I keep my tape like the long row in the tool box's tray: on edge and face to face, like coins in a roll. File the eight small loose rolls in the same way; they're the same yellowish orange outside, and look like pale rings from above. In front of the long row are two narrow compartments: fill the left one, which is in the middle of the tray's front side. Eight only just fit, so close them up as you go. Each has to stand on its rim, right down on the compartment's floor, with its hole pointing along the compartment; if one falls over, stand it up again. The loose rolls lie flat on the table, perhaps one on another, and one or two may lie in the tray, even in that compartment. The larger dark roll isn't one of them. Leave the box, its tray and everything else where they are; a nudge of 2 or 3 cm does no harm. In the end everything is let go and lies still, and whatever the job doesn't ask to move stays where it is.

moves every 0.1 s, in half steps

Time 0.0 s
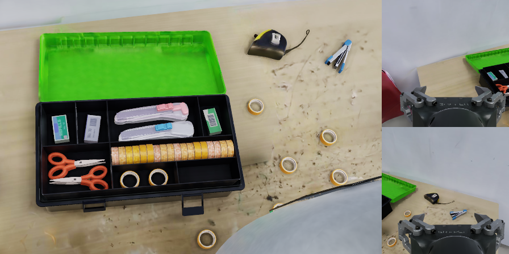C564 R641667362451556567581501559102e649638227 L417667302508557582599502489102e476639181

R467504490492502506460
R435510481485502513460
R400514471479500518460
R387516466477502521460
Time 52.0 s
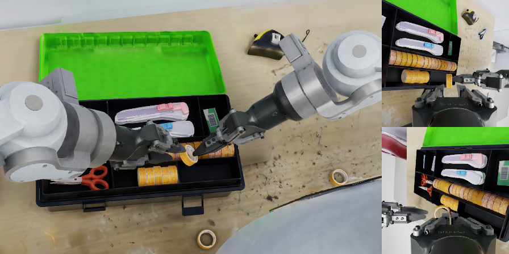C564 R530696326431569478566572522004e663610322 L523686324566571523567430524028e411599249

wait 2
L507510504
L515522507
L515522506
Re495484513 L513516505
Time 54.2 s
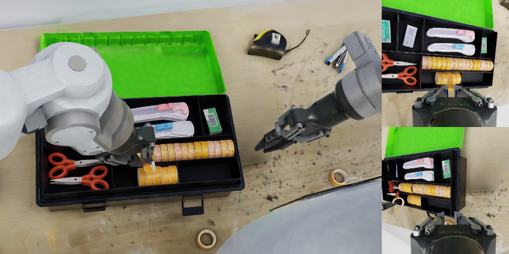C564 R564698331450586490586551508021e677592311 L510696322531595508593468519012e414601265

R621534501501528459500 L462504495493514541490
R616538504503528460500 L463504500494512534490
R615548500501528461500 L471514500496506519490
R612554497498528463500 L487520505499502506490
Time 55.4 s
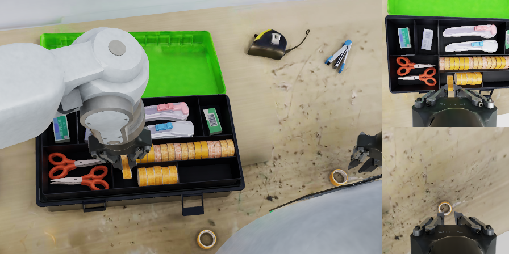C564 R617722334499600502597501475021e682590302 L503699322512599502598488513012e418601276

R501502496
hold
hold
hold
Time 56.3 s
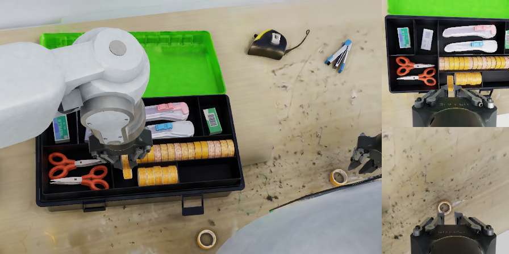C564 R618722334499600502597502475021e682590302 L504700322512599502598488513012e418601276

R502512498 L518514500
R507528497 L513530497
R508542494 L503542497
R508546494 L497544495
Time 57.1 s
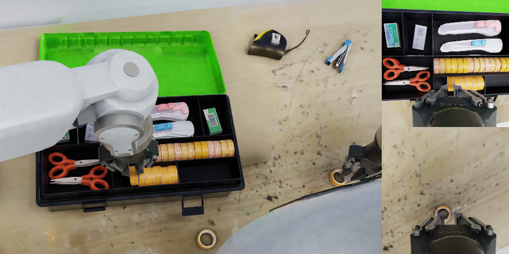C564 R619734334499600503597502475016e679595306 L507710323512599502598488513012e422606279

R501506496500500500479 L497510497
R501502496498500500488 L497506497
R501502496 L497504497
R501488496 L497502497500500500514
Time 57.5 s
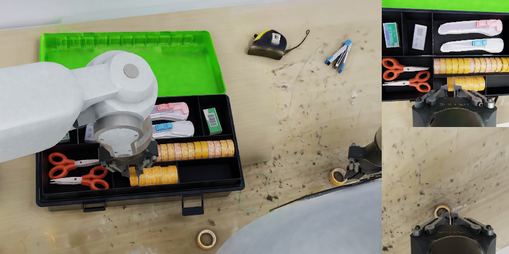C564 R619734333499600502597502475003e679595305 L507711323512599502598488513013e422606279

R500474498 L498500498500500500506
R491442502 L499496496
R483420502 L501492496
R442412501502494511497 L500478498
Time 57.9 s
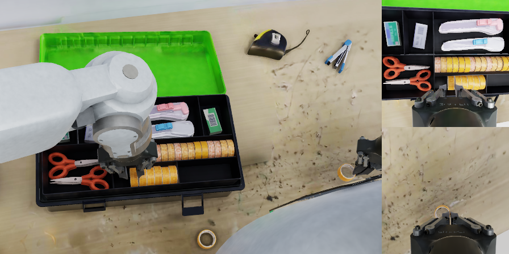C564 R617722332499600501597502475003e681590302 L506710322512599501598488513018e421606278

R410414498502488519497 L500466502
R388426497500482527497 L509444504504496491500
R382440497499478531497 L518428502506494483500
R378448496500476535497e498518502 L530432505510490465510
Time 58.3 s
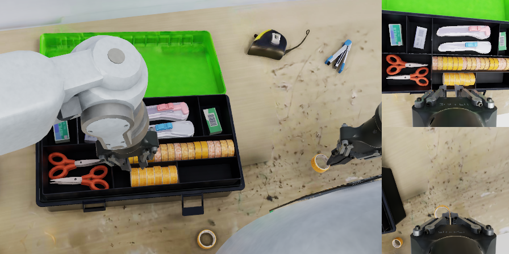C564 R598710331483598500597517486003e682588301 L508701322518598504597482516018e418602275

R376450494499474539497e495522503 L540442505514488450510
R378460488497474538497 L533454499512484447507
R377466492499474539497 L537454498512484447500
R376474494499474539497 L535460498510488455500
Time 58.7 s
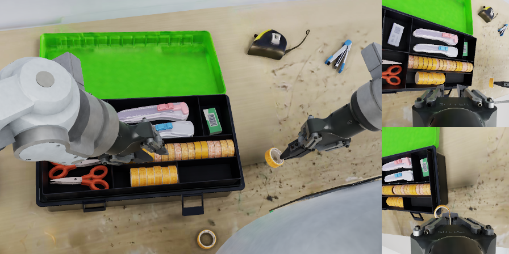C564 R568700329453588492588548506003e679595305 L517688324556581518578441522027e411597254

R378480496500474537497 L535468500509490463500
R376488496498476534497 L530488503505492477500
R377492492497478532497 L521508505501496488500
R393494494499482524497 L514508501
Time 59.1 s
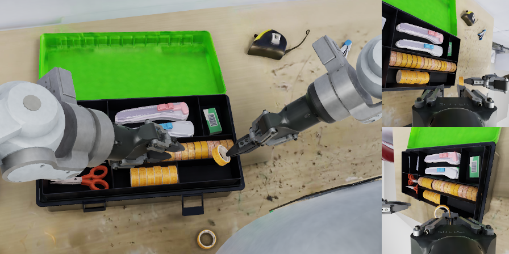C564 R543697327435574481571568519003e671605315 L523686325567571523567429523027e410597249

R409494495500488518497 L502504498
R435494497500494510497
R457498498
R479498503
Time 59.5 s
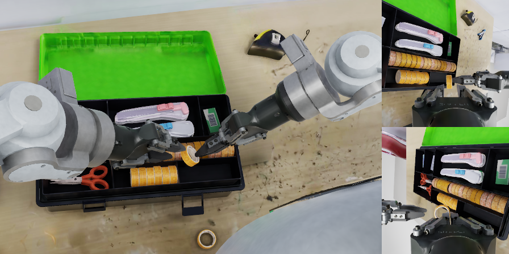C564 R531696326432569478566572522003e664612320 L523686325567570523567429523027e410598250

R491496504
R499498506
R497498503
R497498503
R497498503
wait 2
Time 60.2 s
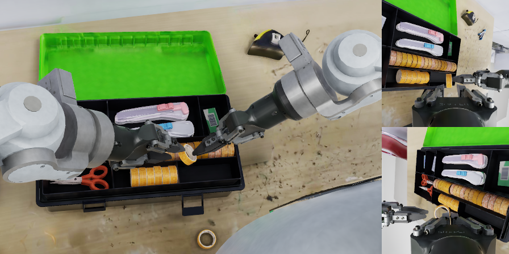C564 R530696326431569478566572522003e664612321 L523686325567571523567429523027e410598250

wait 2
L507510504
L512522509
L512524509
Re497482514 L510520509
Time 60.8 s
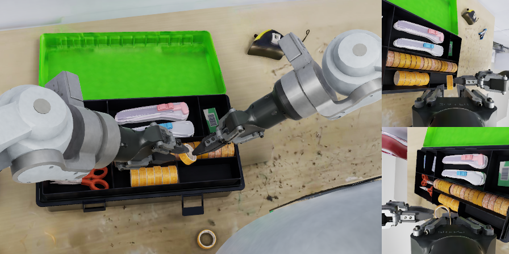C564 R530696327431569478566572522003e664612321 L525690326567570523566429523027e411600252

Re496478518 L507512506
R505502497 L502506502
R503502497 L500504502500498502480
L500502502500498502480
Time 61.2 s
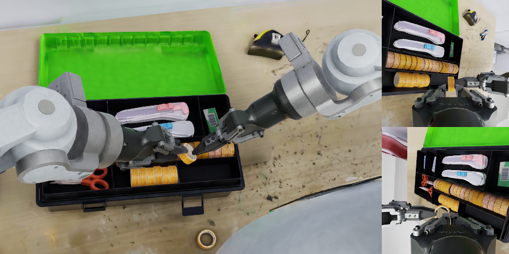C564 R530696327431569478566572522003e663610322 L525691326566571524567429524021e412601253

L502500498500500500487
Re497484514 L500500500500500500495
R502496502500500500519e499480514 L500500500500500500495
R505494503500500500519 L500500500500500500495
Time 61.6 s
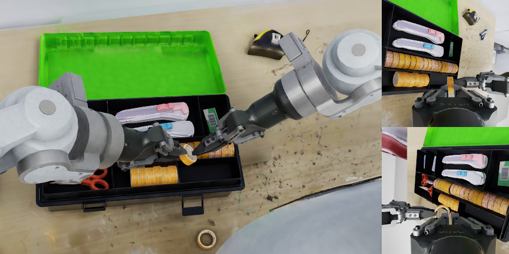C564 R530695327431569478566572522011e663608324 L526691326567571524567429524012e412601253

R511488505500500500515 L490508498
R518482502 L481516496
R532484479505502489500 L461520493496504518490
R541492454508504475500e518466494 L448518492492508533490
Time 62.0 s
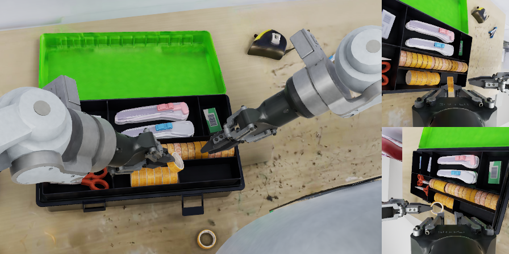C564 R535694327434573481569568522021e666605322 L521694324563575521571434524012e411600252

R535502418508504465500e498484508 L451500499493512539490
R532514405512504456500 L453498497492516545490
R522524396510502455500 L453496499491516547490
R517534401510502455500 L451498497491516549490
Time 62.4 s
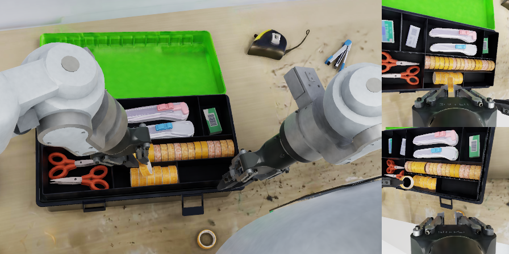C564 R545699311465593493591536522021e658609328 L508696322532595508593467519012e413599264

R515560417509504453500 L451504497492514543490
R510578430509502453500e359600543 L457506498494512536490
R505588460509502463500e377580525 L467514499496506519490
R499588477506502473500 L481518504
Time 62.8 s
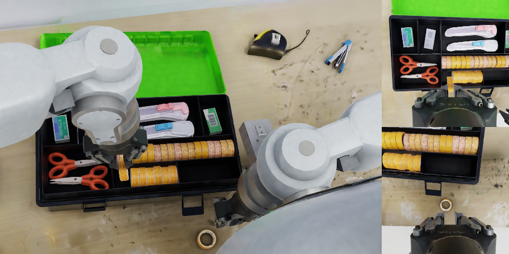C564 R547714300493600500598506521021e635625336 L501698321512599502598487513012e417599273

R505566495504502484500 L487514503
R503544497 L494506501
R506522501e486486515
R504510499e486484517
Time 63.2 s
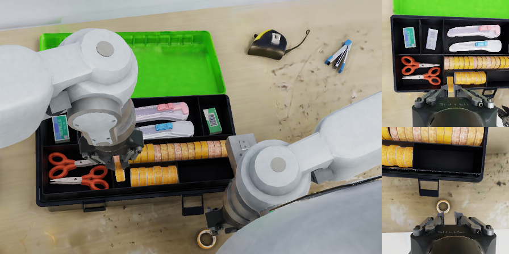C564 R547722300498600501598502520021e629628337 L500699321512599502598488513012e417600273

R501502504
R502502502
R502502502
hold
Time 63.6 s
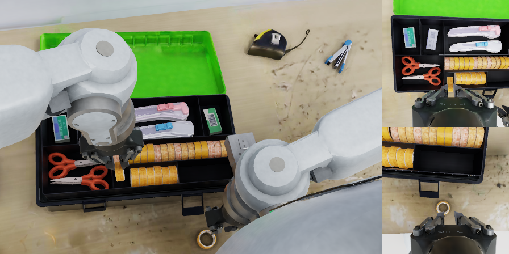C564 R547722300498600501598502520021e628627338 L500699321512599502598488514012e417600273

hold
hold
hold
R502508500 L507508504
R500514498 L517516506
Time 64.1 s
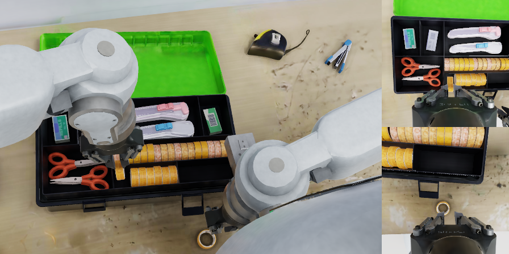C564 R547723300498600501598502520021e628626338 L501700322512599502598488514012e417600274

R502528498e486496509 L516530502
R501540496e482498508 L505540497
R505544503 L499542496
R503544503 L501540496
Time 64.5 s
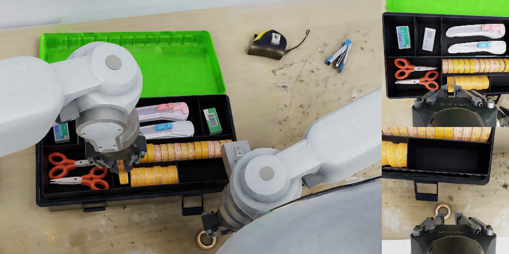C564 R547730300497600501598502520021e626627339 L502707323512599502598488514012e419603275

R503534497 L507528497
R503524497 L511518498
R500510498500498500478 L508510500
R502504498500500500478e490492510 L503508497
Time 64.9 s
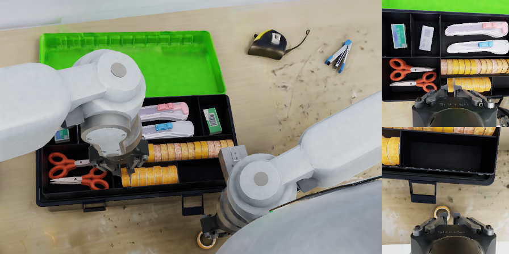C564 R547734300498600501598502520007e625628338 L503711323512599502598488514012e420605276

R500500498500500500488e487488513 L500504498
hold
R500486498 L501500496500500502514
R500472498 L501500496500500502506
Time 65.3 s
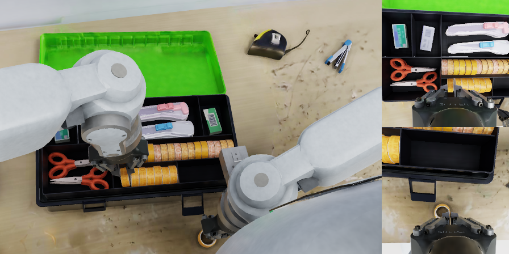C564 R548733300498600501598501520003e625626339 L503711323511599502598488514017e420605277

R496440501499500506497 L503496497e500488508
R495414503498498510497 L504490499e498484508
R496390501493496529497 L502476502
R494376499487492546497 L502466500
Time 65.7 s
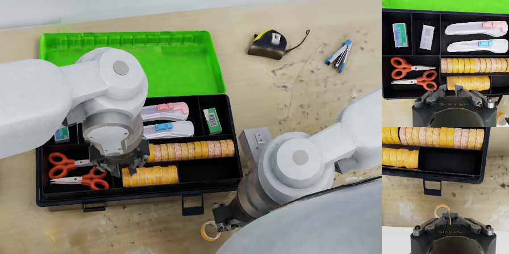C564 R546715299483598497596517523003e636616339 L503709322511599502598489514018e419603277

R490390524486492550497 L512444503504498491500
R472408551486494552497 L523426505506496483500
R463442582486496550497 L536430506510490465510
R456466603488496551497e561476450 L548440507514486450510
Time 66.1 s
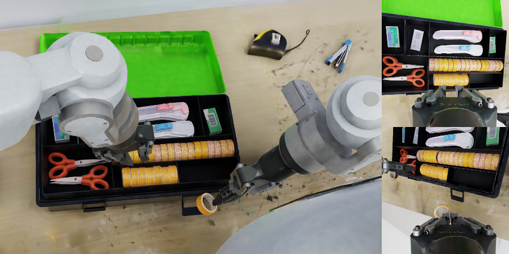C564 R538698308447583483579556525003e660601330 L509696324531595508593468518023e414598268

R459488608491498541497e525502473 L541454499512484449507
R465498599491500531497 L546456498512486449500
R471500571496500518497 L543462500510488455500
R482502549499502506497 L541468501509488461500
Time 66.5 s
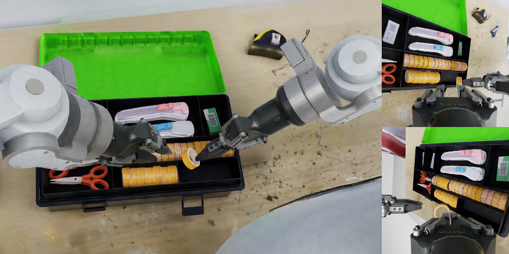C564 R531696325432570478567571522003e662602328 L519686324561577520573436522027e410596251

R489498520 L534486504506492475500
R495496511 L521508505502496490500
R498496502 L513508505
R496496501 L504504499
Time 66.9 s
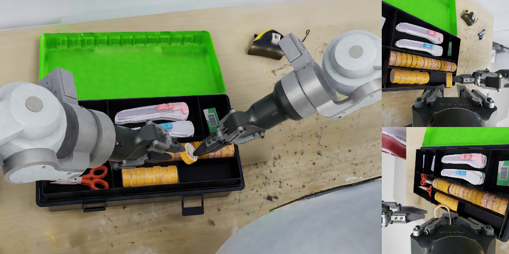C564 R531696326432570478566572522003e661602329 L523686325566571524567429523027e410597250

R496496501
R498496502
hold
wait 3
L506510508
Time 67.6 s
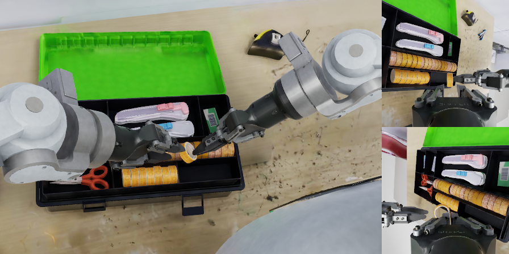C564 R530696327432570478566572522003e661602329 L523686325566571524567430523027e410597250

L513520513
L514522511
L511518507
L507510504
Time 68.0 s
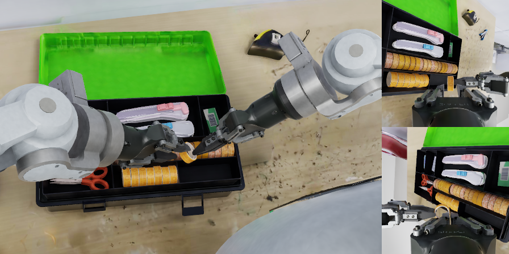C564 R530696327432570478566572522003e661602329 L526690327566571524567430523027e411600254

Re493486511 L503504503
Re493484513 L500502502500498500480
L500502502500498500480
L500500500500500500487
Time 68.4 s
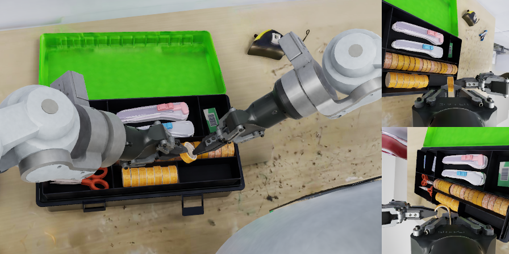C564 R530696327432570478566572522003e661600330 L526690327566571524567429523012e412601254

L500502500500500500495
R502500500500500500519 L500502500500500500495
R504496501500500500519 L500500500500500500495
R511488505500500500515 L488508497
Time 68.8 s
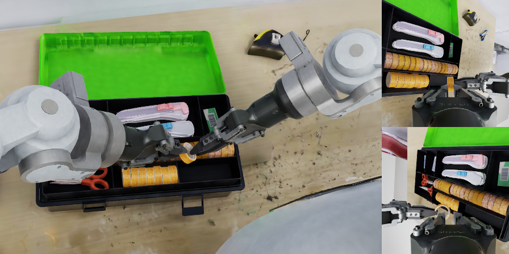C564 R531695327432569478566572522019e661599330 L526691327566571524567429523012e412600254

R517482506 L479516495500502502490
R540476511e529464482 L459520491493504521490
R560470514e540454468 L449514490491508537490
R588476518502500498538 L456496494492514545490
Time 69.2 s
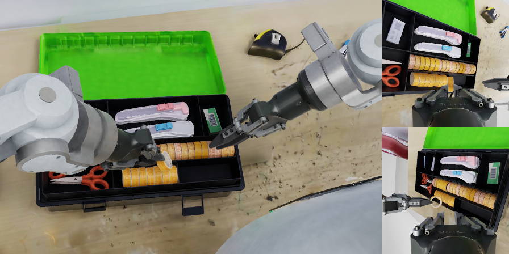C564 R540690329432569477566572522027e667593324 L516696324551584517581446524012e412599257

R603478516502500500538 L457496492488516551490
R599484517500502500527 L458494494490516553490
R585488515500504498508 L454498496489514555490
R557494511 L457500492489514547490
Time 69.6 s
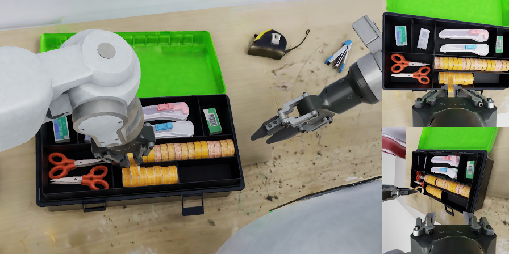C564 R557687331431569478566572523059e677587313 L506696322519598506596481519012e416599272

R537496507 L456504496491512541490e535508572
R518498504 L465516500494506525490e522506538
R507502504 L484522500498502508490
L487514501
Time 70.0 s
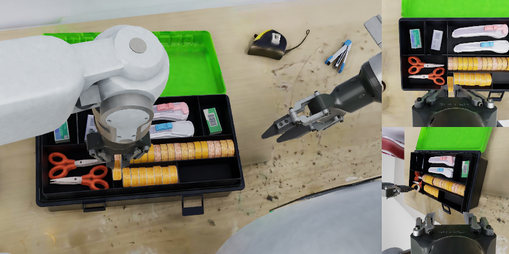C564 R561686332432570479566572522059e679586309 L499699321500600501599500514012e421600281

Re496492507 L496504499
Re496492507
hold
hold
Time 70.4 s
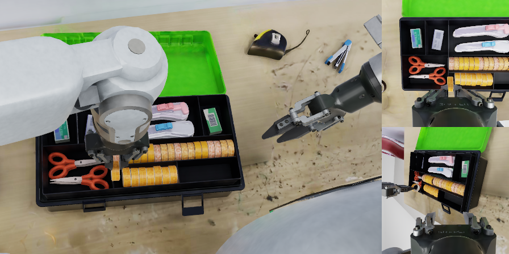C564 R562686331432570479566572522059e679585310 L499699321499600500599501514012e421600281

hold
L504504501
L506506501
L510508502
L510508502e506490518
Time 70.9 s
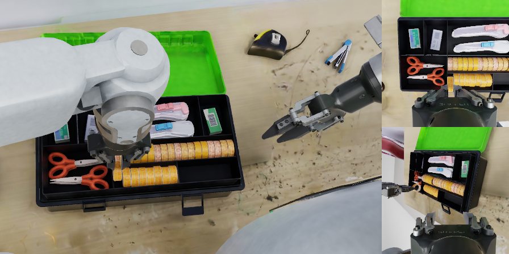C564 R562686332432570479566572522059e679585310 L500701321500600500599500514012e421601282

L506510501e505486515
L499506504
L499508504
L502508502
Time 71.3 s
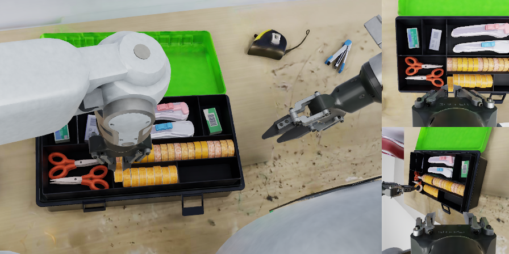C564 R562686332432570479566572522059e679585310 L500702322500600500599500514012e422599284

L502506500
L502508498e504490509
L502510500e504490511
L499508504
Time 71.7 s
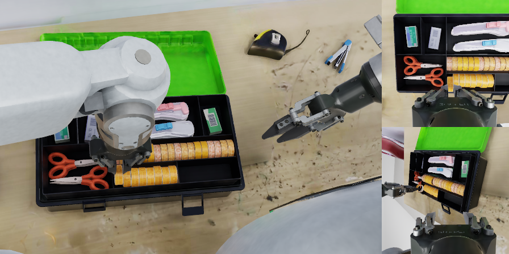C564 R562686332432570479566572522059e679585310 L500704321500600500599500514012e422599285

L501506504
L502508502
L502512500
L502512498
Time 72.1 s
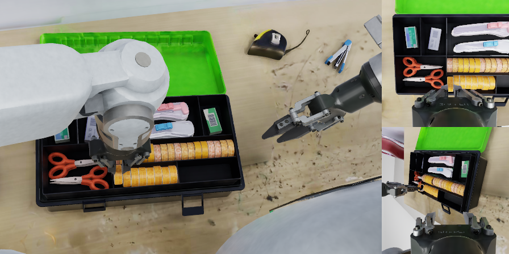C564 R562686332432570479566572522059e679585310 L500706322500600500599500514012e422599285

L502510500
L502510500
L502510500
L502510498e504496509
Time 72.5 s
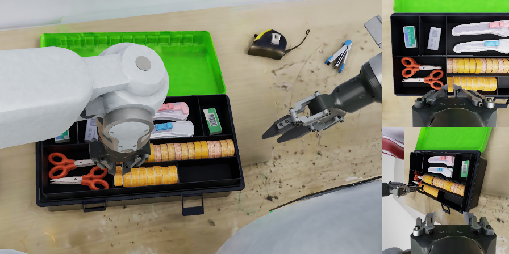C564 R562686332432570479566572522059e679585310 L500708322500600500599500514012e423600285

L502508500e504494509
hold
L501498504
hold
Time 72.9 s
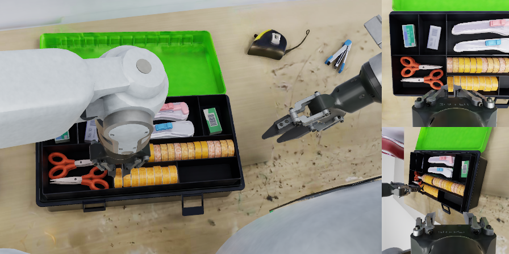C564 R562686332432570479566572522059e679585310 L500709322500600500599500514012e423599286

hold
hold
hold
L500498500500502500514
L500498500500502500509
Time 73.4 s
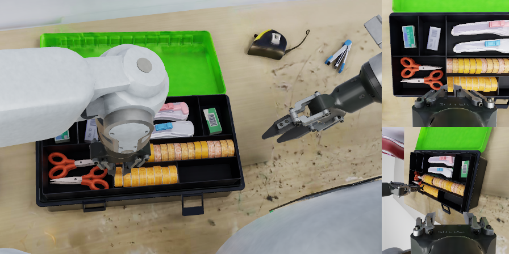C564 R562686332432570479566572522059e679585310 L500709322500600500599500514014e423599286

L500488500500500500506
L500476498
L488454499503500497539
L474440498502502492539
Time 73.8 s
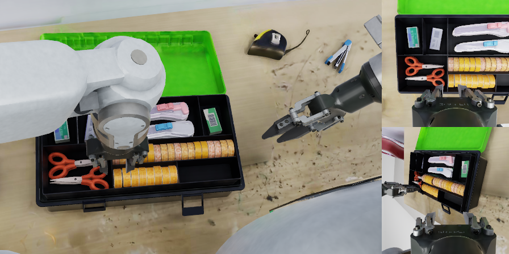C564 R562686332432570479566572522059e679585310 L499704321500600500599500514032e421597285

L446442494503502476528
L424450493507500461510
L414462489507496463500
L430466492505498468500
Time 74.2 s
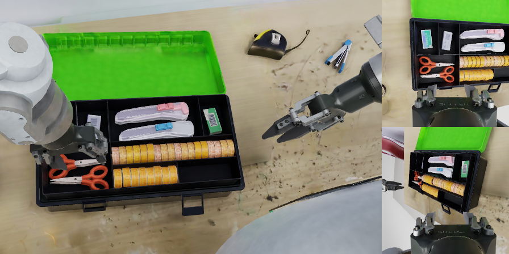C564 R562686332432570479566572522059e679585310 L485693319527596504595473512060e409585255

L448478496503498480500
L455488498500498492500
L477496495
L488500499
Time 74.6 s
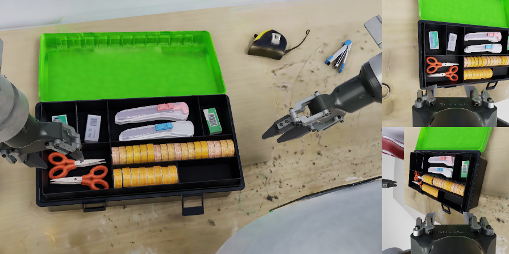C564 R562686332432570479566572522059e679585310 L479690319534594505593466513060e408574250

hold
hold
hold
hold
